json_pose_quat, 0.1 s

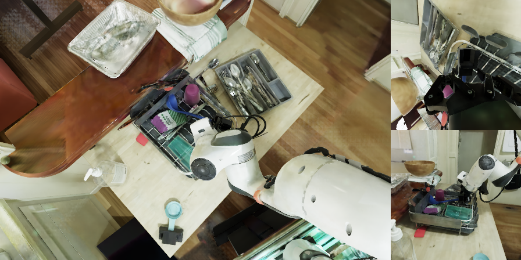R 605 32 123, 41 -45 -79, -50 62 -61, 66. Camera 442 217 915, 23 -13 -97, -49 -87 0
{"arm": {"position": [0.605, 0.032, 0.123], "rotation": [0.125, -0.320, 0.891, -0.295], "gripper": 0.066}}

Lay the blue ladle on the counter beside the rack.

{"arm": {"position": [0.613, 0.028, 0.113], "rotation": [0.127, -0.320, 0.892, -0.292]}}
